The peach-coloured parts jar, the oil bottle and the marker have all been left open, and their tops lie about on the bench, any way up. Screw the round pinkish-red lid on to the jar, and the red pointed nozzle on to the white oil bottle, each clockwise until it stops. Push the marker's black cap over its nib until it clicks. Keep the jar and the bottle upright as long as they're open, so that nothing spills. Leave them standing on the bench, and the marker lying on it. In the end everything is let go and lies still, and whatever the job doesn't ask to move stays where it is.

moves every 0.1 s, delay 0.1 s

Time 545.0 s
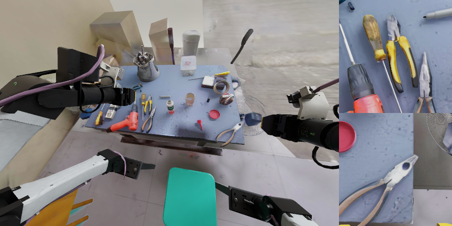C561 R576590284503582558599504489047 L445581318512574566597505477065

R482509513513500500500 L513503506517488496500
R480510515514500500500 L515504506518487495500
R472518513514498500500 L521512501519488495500
R481510511512500500500 L514506503515489495500
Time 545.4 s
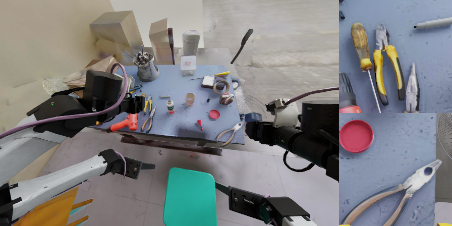C561 R569596285501578563600504493047 L452586317509567574598507481065

R482508513514501501500 L512503505517488495500
R479508515515501501500 L515504505519487494500
R472516514515499501500 L522513500519488495500
R481508513513501501500 L515509502515490496500
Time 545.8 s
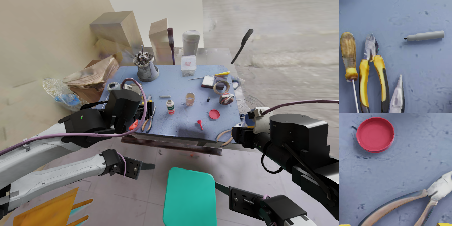C561 R560606286498573569600503500047 L460593315507555583599507487065

R481506515514502502500 L514505504516488495500
R478507516515501502500 L516504503519488493500
R471516514515499502500 L522512498520489494500
R480509512513501502500 L514508499515490495500
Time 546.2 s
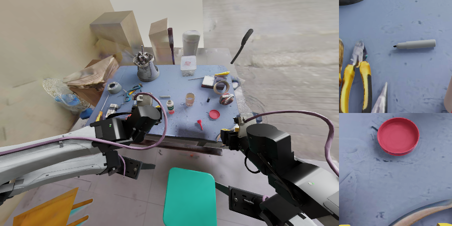C561 R553612287496568573600503503047 L467598314504546589599508492065

R479506514514501503500 L514504501516489494500
R476504517517501504500 L517503500518489492500
R470512515516499503500 L522511497519490494500
R471513514516499504500 L522514495519491495500
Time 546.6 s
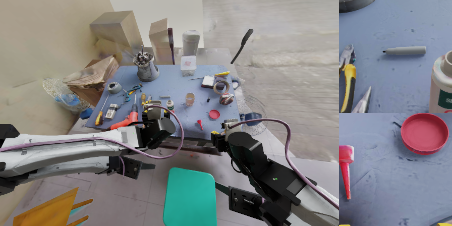C561 R544623288493563577600501509047 L475606313499533594600508498065

R473504516517500505500 L518510496519490494500
R477495517517501507500 L514504497517491493500
R480491516516501507500 L512500498515492493500
R483491513514502507500 L511496498513493493500
